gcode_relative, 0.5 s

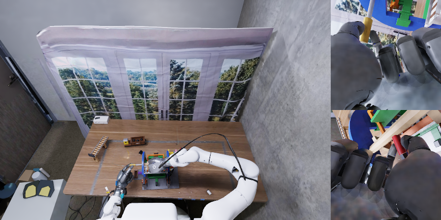R 412 28 211, 62 8 -78, 4 -100 -7, 11, tips -67 -152 223, -66 -170 224, -35 -148 128, -15 -150 123, 1 -156 117. L 427 185 210, 48 -76 44, 75 9 -66, 12, tips -53 160 216, -54 180 218, -27 155 120, -5 155 118, 13 161 109. Camera -129 -55 1312, 70 1 -71, 1 -100 -1

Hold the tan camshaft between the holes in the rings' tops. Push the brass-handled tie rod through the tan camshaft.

T1 G91 G1 X0.0 Y0.0 Z0.0 A0.0 B0.0 C0.0 S0.0
T2 G91 G1 X-0.4 Y-5.3 Z0.0 A0.0 B0.0 C0.0 S0.0
